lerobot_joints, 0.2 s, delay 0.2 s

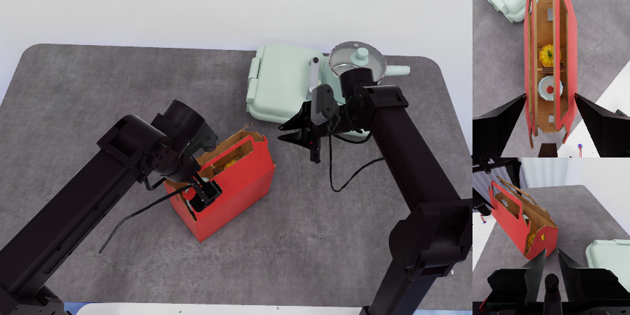R joints 5 111 101 -61 -52 -67, 416 -134 197, 12 81 -58, 99 -15 0, 24. L joints -36 100 103 -73 6 16, 303 56 206, 21 -28 -94, -80 -59 0, 87. Camera 0 2 850, 48 -4 -88, -2 -100 3
{"right_j1.pos": 5.3, "right_j2.pos": 110.7, "right_j3.pos": 101.2, "right_j4.pos": -60.6, "right_j5.pos": -52.0, "right_j6.pos": -67.4, "right_grip.pos": 28, "left_j1.pos": -35.8, "left_j2.pos": 99.8, "left_j3.pos": 103.3, "left_j4.pos": -73.1, "left_j5.pos": 6.2, "left_j6.pos": 16.0, "left_grip.pos": 100}

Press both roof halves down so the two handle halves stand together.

{"right_j1.pos": 5.3, "right_j2.pos": 110.7, "right_j3.pos": 101.2, "right_j4.pos": -60.6, "right_j5.pos": -52.0, "right_j6.pos": -67.4, "right_grip.pos": 29, "left_j1.pos": -36.4, "left_j2.pos": 101.3, "left_j3.pos": 103.5, "left_j4.pos": -74.1, "left_j5.pos": 5.5, "left_j6.pos": 15.7, "left_grip.pos": 100}
